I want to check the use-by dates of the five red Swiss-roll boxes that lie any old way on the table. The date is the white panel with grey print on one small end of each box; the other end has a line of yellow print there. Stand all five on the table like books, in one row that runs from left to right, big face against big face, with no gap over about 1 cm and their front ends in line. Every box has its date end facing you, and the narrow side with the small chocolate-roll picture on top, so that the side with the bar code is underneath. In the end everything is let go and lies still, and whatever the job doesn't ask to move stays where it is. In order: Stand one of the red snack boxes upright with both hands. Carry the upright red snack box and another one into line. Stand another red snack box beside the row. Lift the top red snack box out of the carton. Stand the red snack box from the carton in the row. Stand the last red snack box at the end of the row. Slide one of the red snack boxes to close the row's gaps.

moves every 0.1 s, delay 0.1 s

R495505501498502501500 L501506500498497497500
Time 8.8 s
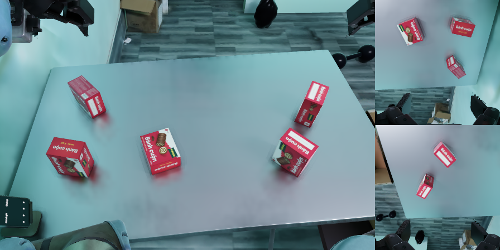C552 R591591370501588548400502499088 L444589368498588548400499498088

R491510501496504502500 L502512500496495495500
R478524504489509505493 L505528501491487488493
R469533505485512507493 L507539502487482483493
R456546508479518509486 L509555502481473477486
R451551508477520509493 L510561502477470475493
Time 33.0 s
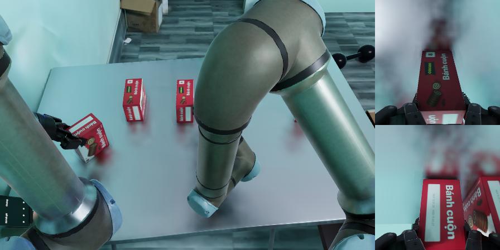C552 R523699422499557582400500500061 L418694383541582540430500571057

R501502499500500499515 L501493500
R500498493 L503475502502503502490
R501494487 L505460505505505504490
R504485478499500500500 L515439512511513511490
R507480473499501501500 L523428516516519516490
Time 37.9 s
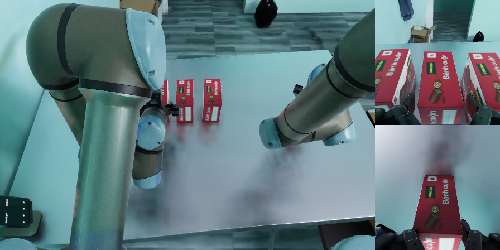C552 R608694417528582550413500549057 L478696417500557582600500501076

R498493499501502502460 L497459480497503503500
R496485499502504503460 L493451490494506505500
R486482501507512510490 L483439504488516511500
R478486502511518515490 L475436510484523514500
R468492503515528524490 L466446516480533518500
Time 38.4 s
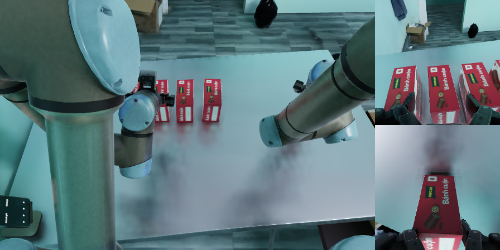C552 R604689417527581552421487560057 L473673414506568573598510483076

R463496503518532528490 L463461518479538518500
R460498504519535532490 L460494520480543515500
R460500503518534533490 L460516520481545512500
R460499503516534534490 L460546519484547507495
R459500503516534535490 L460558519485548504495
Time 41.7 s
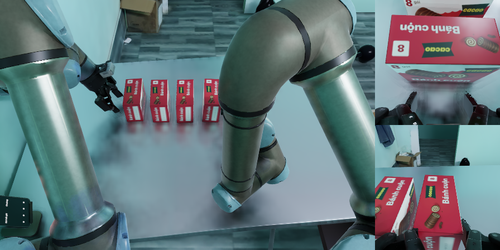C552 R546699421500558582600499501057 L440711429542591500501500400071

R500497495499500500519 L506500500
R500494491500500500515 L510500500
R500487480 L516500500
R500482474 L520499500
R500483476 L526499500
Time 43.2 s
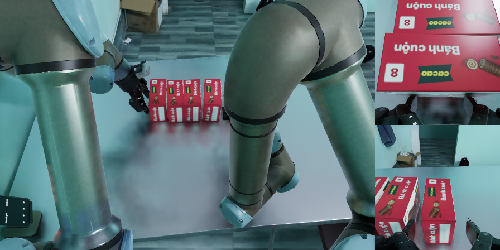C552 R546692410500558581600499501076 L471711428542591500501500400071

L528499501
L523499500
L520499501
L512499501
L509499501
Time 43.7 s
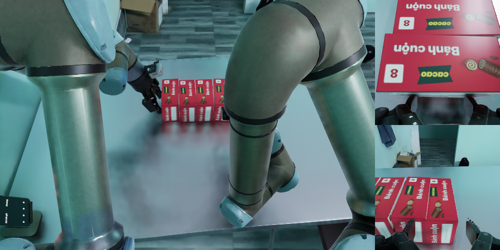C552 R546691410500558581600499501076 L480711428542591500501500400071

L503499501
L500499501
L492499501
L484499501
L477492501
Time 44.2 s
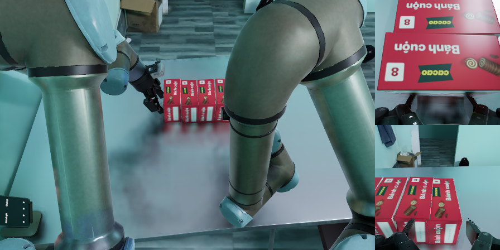C552 R546691410500558581600499501076 L478711428542591500501500400071

L474484501
L476465501500500500512
L480451501500500500512
L486441502501500500516
L488441502501500501505
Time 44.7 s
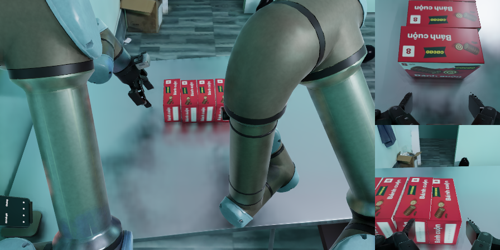C552 R546691410500558581600499501076 L469696428543590499501499400083

L492456502501500501505
L494469502
L497486502
L498492502
L499497502
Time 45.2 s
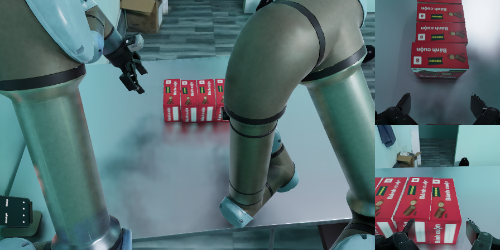C552 R546691410500558581600499501076 L467684428542591500501499400088

L500498502
L500498502
L500498502
L500498501
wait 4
R500494500
R501488499
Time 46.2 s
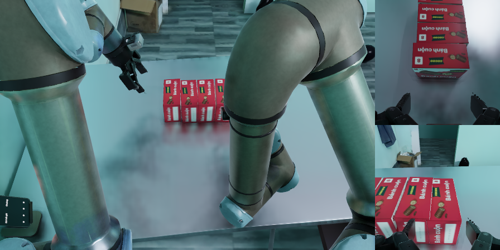C552 R546691410500558581600499501076 L466683428542591500501500400088

R506470497
R512458495
R524447495500500501511
R533448495500500500511
R544458497500500500512
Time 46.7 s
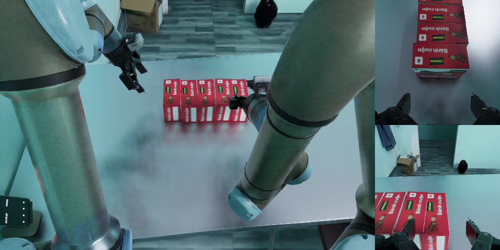C552 R553673409500558581600500501086 L466683428542591500501500400088

R548469498
R552482500
R552487500
R546492500
R540492500
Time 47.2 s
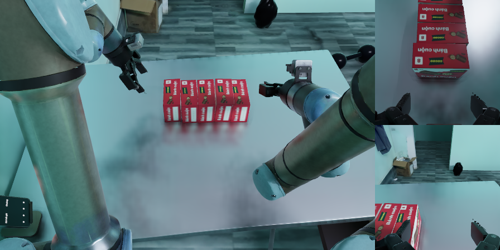C552 R576663408500559581600499501087 L466683428542591500501500400088

R526493501
R518496501
R507498501
R503499501
hold
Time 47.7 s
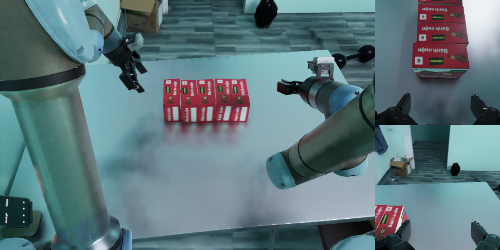C552 R583662408500558581600500501087 L466683428542591500501500400088

hold
hold
hold
hold
hold
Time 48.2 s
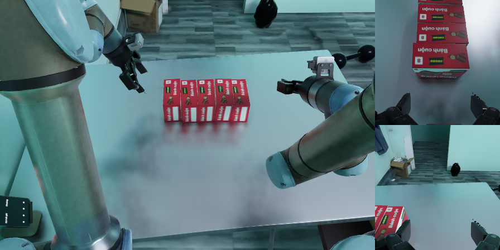C552 R583661408500558581600500501087 L466683428542591500501500400088

hold
hold
hold
hold
hold
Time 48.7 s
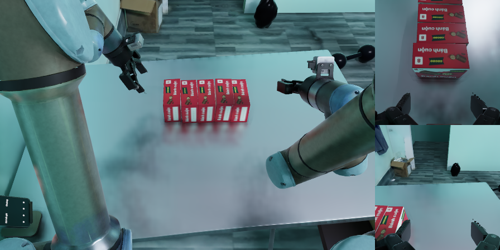C552 R583661408500558581600500501087 L466683428542591500501500400088

hold
hold
hold
hold
hold
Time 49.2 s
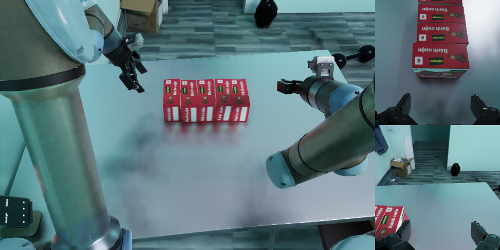C552 R583661408500558581600500501087 L466683428542591500501500400088

done
